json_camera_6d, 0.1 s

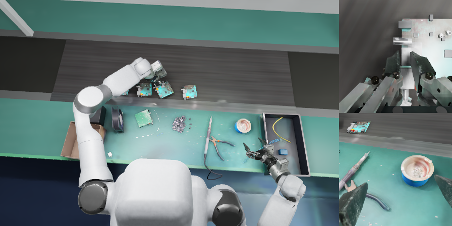R 439 149 1115, -27 -55 79, 95 -29 12, 88. L -54 -187 1335, 31 14 94, 46 85 -27, 15. Camera 1263, 0 -32 -95
{"right": {"position": [0.439, 0.149, 1.115], "rotation": [-0.163, -0.780, -0.604, 0.949, -0.292, 0.120], "gripper": 0.088}, "left": {"position": [-0.054, -0.187, 1.335], "rotation": [0.836, -0.511, -0.198, 0.455, 0.849, -0.269], "gripper": 0.015}}

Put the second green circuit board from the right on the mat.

{"right": {"position": [0.439, 0.149, 1.115], "rotation": [-0.163, -0.780, -0.604, 0.949, -0.292, 0.120], "gripper": 0.088}, "left": {"position": [-0.037, -0.121, 1.307], "rotation": [0.769, -0.617, -0.167, 0.568, 0.780, -0.263], "gripper": 0.000}}
